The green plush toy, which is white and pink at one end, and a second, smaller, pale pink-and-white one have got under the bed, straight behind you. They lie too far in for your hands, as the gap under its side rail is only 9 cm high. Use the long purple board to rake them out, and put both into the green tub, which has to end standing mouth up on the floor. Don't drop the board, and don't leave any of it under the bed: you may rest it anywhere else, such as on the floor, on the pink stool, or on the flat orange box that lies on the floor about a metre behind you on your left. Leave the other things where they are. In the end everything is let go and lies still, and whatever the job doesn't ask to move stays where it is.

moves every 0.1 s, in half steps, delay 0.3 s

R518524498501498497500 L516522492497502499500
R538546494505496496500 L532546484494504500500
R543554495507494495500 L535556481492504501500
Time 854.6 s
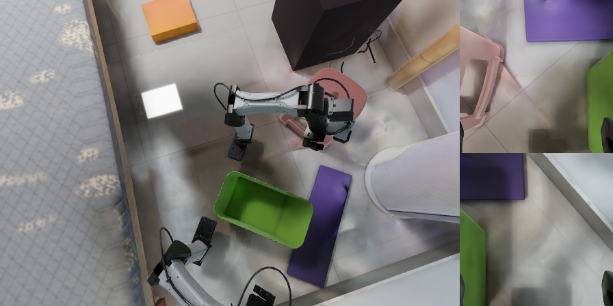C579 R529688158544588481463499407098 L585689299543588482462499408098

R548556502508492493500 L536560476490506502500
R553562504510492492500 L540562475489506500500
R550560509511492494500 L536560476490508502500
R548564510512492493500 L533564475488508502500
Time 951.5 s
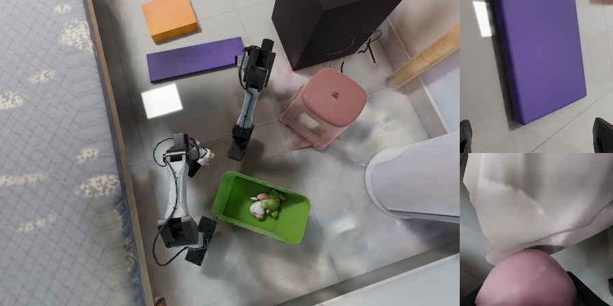C579 R458739277499600497580499441045 L520767434450568554497437577086

R567468456506500500500
R569470456506500500500
R567474456506498500500
R567476456506498498500
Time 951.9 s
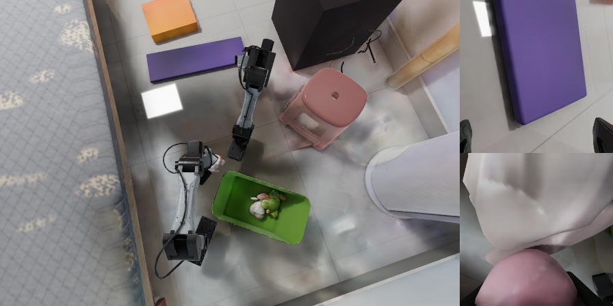C579 R470735270499600499578500438045 L520767434450568554497437577086

R569480456504498499500
R567482456504498499500
R569486456502500499500
R568486454502500499500
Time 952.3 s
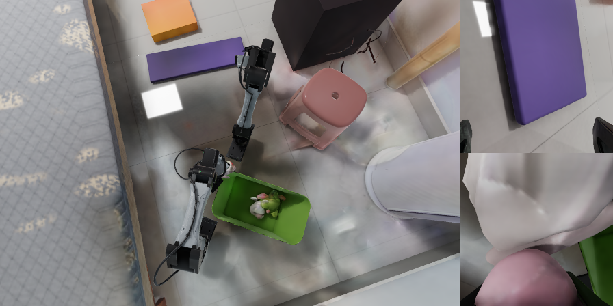C579 R482732263499600501576501435045 L520767434450568554497437577086

R566488452502500499500
R563494451501500497500
R564498449501500497500
R560500450501500497500
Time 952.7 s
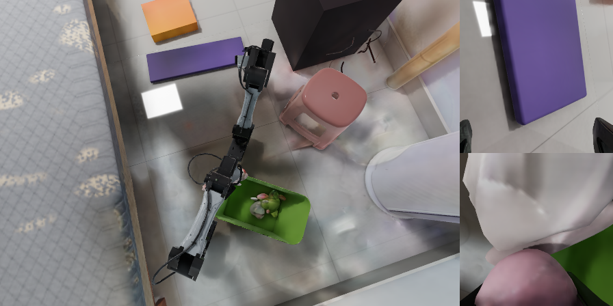C579 R494731256499600500573501432045 L520767434450568554497437577086

R560508450501502497500
R560516448500502496500
R557520451500502496500
R554530455500502494500
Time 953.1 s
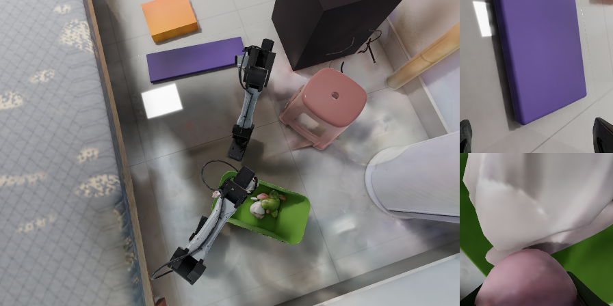C579 R505733247498600499570501428045 L520767434450568554497437577086

R554540457502502493500
R551544458500502494500
R548552461
R545560466499496496500
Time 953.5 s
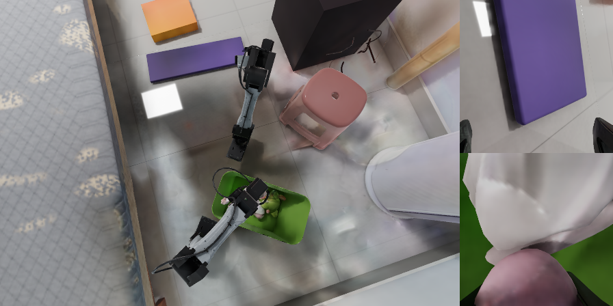C579 R514738240498600500566501425045 L520767434450568554497437577086

R541566468497496497500
R534572470497490499500
R532576476497486499500
R526572478498484501500
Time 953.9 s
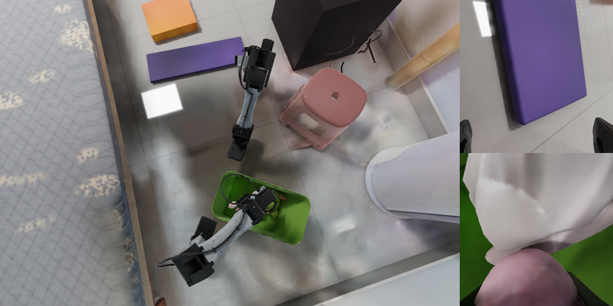C579 R522747234502600502564500423045 L520767434450568554497437577086

R513576483496474501500
R504580488496464501500
R497558491497470503500
R483546495496464506500
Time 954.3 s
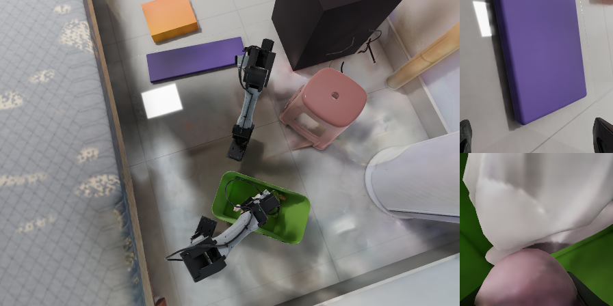C579 R527759231504600502568499427045 L520767434450568554497437577086

R482540504497458503500
R472542510495452504500
R462542514493448505500
R460536519495448504500
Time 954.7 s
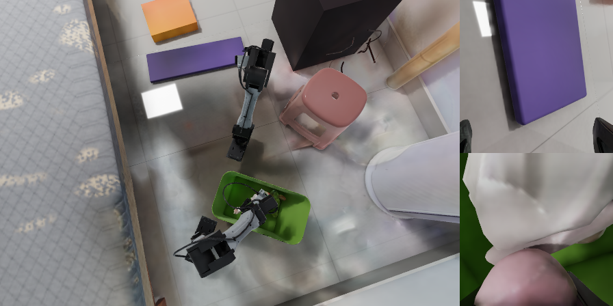C579 R526769230502600502579499438045 L520767434450568554497437577086

R462536518495448504500
R471544513497460503500
R480550509496472501500
R486544503496482501500
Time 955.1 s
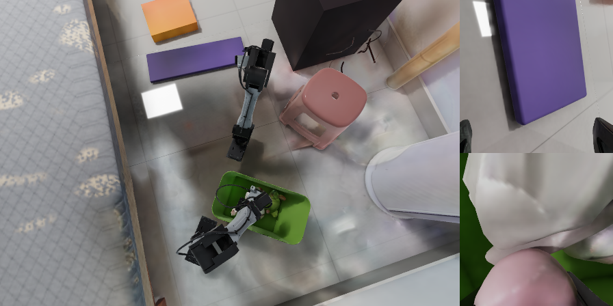C579 R521775232500600500591500459045 L520767434450568554497437577086

R489540500497488503500
R496534500498492501500
R496530500498494501500
R493526498
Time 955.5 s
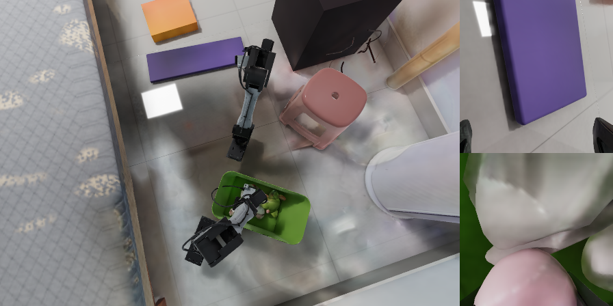C579 R518782234499600500596501472045 L520767434450568554497437577086

R493526498
R493526498
R492526496
R495522498
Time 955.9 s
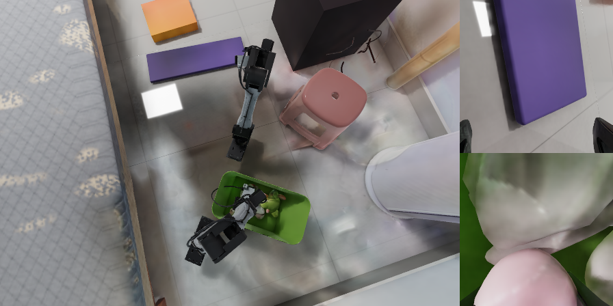C579 R518786234500600500597500474045 L520767434450568554497437577086

R498514501
R496510500
R498506501
R498506501
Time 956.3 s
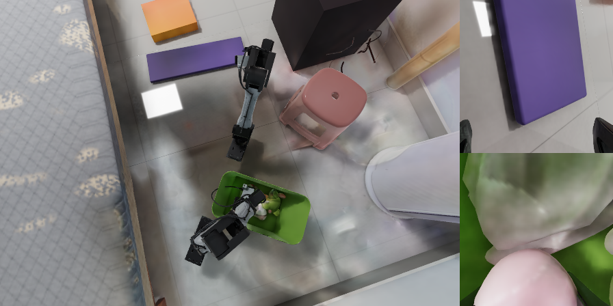C579 R518789233499600500597501474045 L520767434450568554497437577086

R498506501
R498506501
R498504501
hold
hold
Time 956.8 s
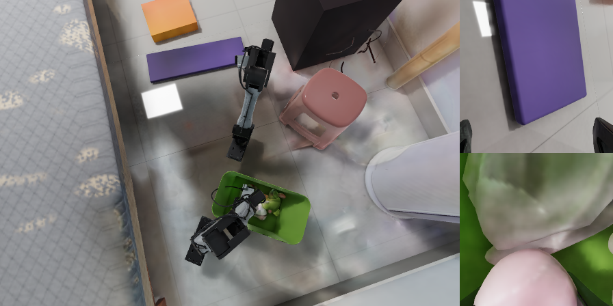C579 R517789233499600499597501474045 L520767434450568554497437577086

hold
hold
R500500500500500500525
R501500502500500500525
R500500500500500500513
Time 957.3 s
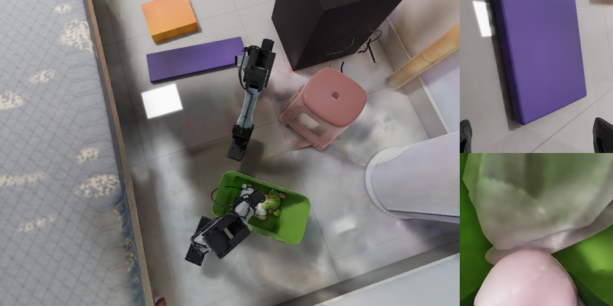C579 R517790234498600499597501475045 L520767434450568554497437577086

hold
hold
hold
R503472501
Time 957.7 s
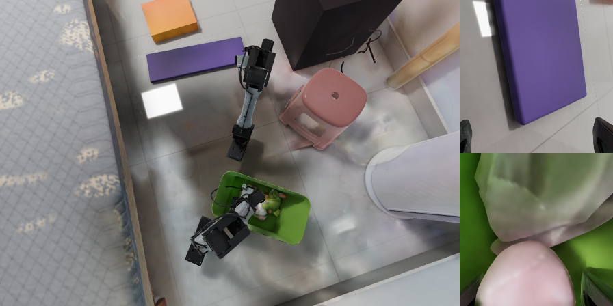C579 R517790234498600499597501475069 L520767434450568554497437577086

R503444503
R514410508
R534384524509500490500
R545372530510500488500
R544370527510500488500
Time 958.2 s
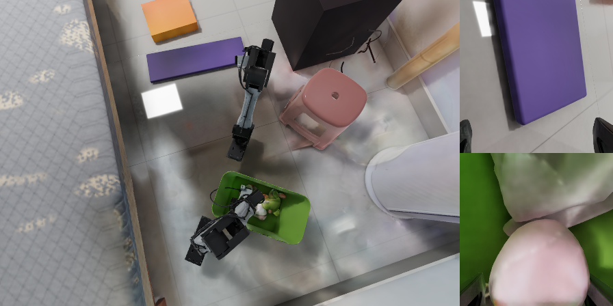C579 R514787231494600495597505475069 L520767434450568554497437577086

R540370522510502488500
R537368519510502488500
R532366518509502488500
R529366515509502488500
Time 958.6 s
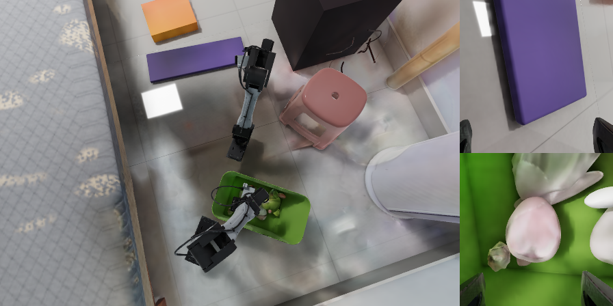C579 R516769233494600495597505476069 L520767434450568554497437577086

R524364514510502488500
R519364512510502488500
R517362511510502488500
R514364508509502488500
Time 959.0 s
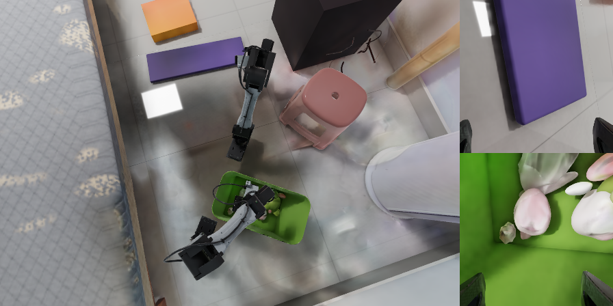C579 R518751234494600495597505476069 L520767434450568554497437577086

R514402508509502488500
R513440506510502488500
R506468500506504493500
R503472497504504494500
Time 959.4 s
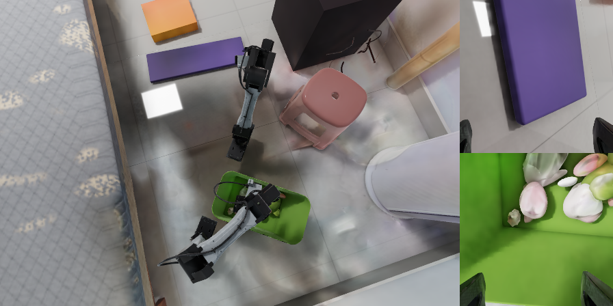C579 R520732235495600496597504476069 L520767434450568554497437577086

R504472499506504493500
R506472500506502493500
R504476500506502493500
R503484501504502494500
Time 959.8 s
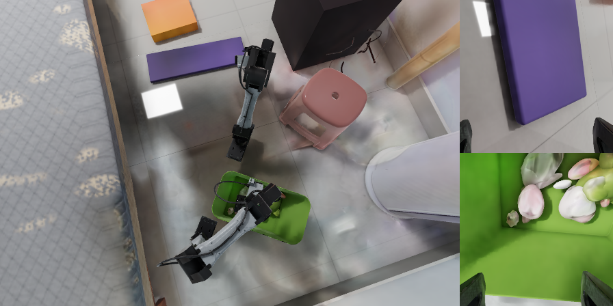C579 R520730236496600497597503476069 L520767434450568554497437577086

R502492499
hold
hold
hold
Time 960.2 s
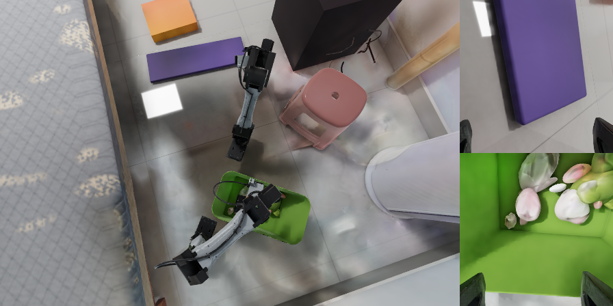C579 R521727236499600499597501476069 L520767434450568554497437577086

hold
hold
hold
hold
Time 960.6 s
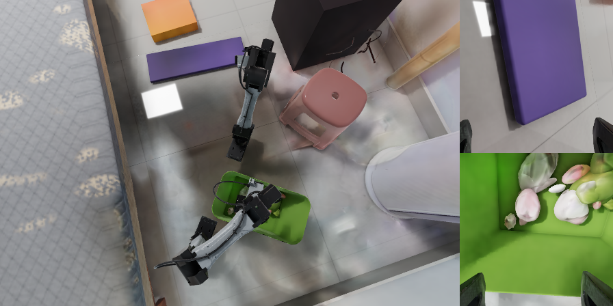C579 R521726236499600500597501476069 L520767434450568554497437577086

hold
hold
hold
hold
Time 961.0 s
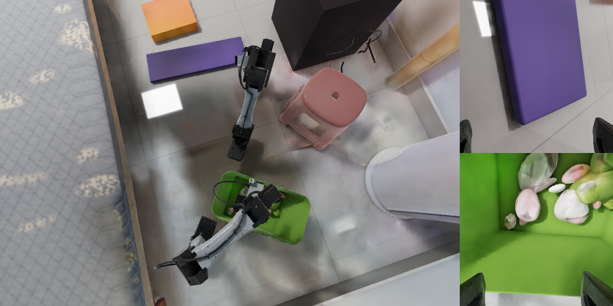C579 R521726236499600500597500476069 L520767434450568554497437577086

hold
hold
hold
hold
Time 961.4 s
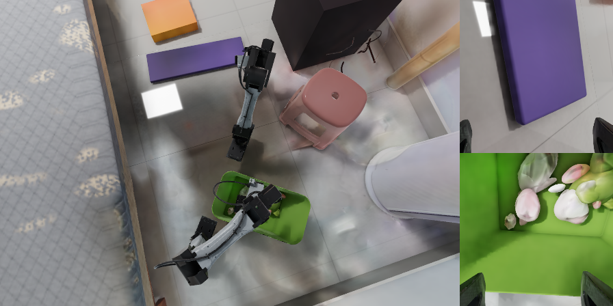C579 R521726236499600500597500476069 L520767434450568554497437577086

done
